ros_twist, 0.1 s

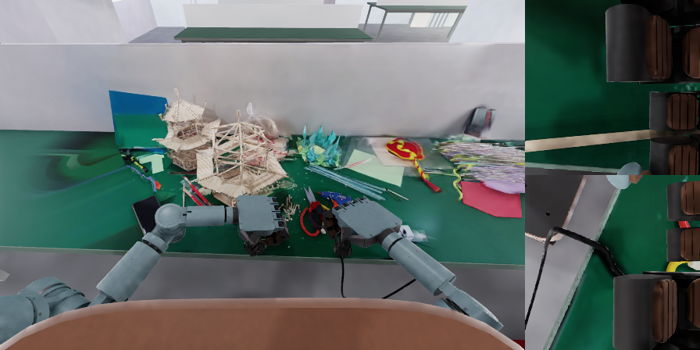R 343 -202 79, -19 4 -98, -98 6 19, 24, tips -73 -78 104, -74 -110 110, -51 -122 109, -14 -82 62, 5 -92 53. L 358 -21 33, -7 13 -99, 51 -85 -14, 6, tips -72 87 95, -66 99 98, -44 110 99, -12 83 61, 8 91 53. Base. Camera 57 -2 601, 72 -1 -70, -1 -100 0

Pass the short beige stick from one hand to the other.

right_twist: {linear: {x: 0.000, y: 0.000, z: 0.000}, angular: {x: 0.00, y: 0.00, z: 0.00}}
right_gripper: {position: 0.024}
right_thumb: {thumb_x: 0.000, thumb_y: 0.000, thumb_z: 0.000}
right_index: {index_x: 0.000, index_y: 0.000, index_z: 0.000}
right_middle: {middle_x: 0.000, middle_y: 0.000, middle_z: 0.000}
right_ring: {ring_x: 0.000, ring_y: 0.000, ring_z: 0.000}
right_little: {little_x: 0.000, little_y: 0.000, little_z: 0.000}
left_twist: {linear: {x: -0.042, y: 0.168, z: 0.017}, angular: {x: 0.00, y: 0.00, z: 0.00}}
left_gripper: {position: 0.006}
left_thumb: {thumb_x: 0.000, thumb_y: 0.000, thumb_z: 0.000}
left_index: {index_x: 0.000, index_y: 0.000, index_z: 0.000}
left_middle: {middle_x: 0.000, middle_y: 0.000, middle_z: 0.000}
left_ring: {ring_x: 0.000, ring_y: 0.000, ring_z: 0.000}
left_little: {little_x: 0.000, little_y: 0.000, little_z: 0.000}
cmd_vel: {linear: {x: 0.000, y: 0.000}, angular: {z: 0.00}}
